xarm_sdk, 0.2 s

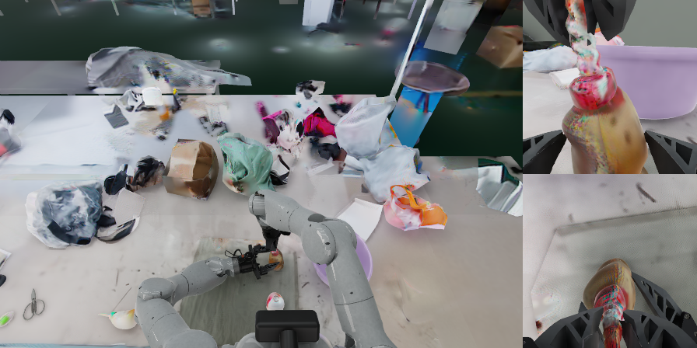R 448 -1 148, -15 -18 -97, -96 24 11, 17. L 439 -5 75, 27 -96 -8, -96 -27 -2, 56. Camera -76 46 1174, 67 1 -74, 0 -100 0
right.set_servo_cartesian([448.4, -1.2, 147.9, 173.8, -12.3, -102.9])
right.set_gripper_position(185)
left.set_servo_cartesian([438.6, -4.7, 74.9, -164.3, -85.0, -90.0])
left.set_gripper_position(606)

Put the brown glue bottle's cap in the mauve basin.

right.set_servo_cartesian([452.8, 5.1, 171.4, 173.9, -11.6, -103.2])
right.set_gripper_position(0)
left.set_servo_cartesian([437.2, -3.0, 69.1, -171.0, -84.2, -83.2])
left.set_gripper_position(162)
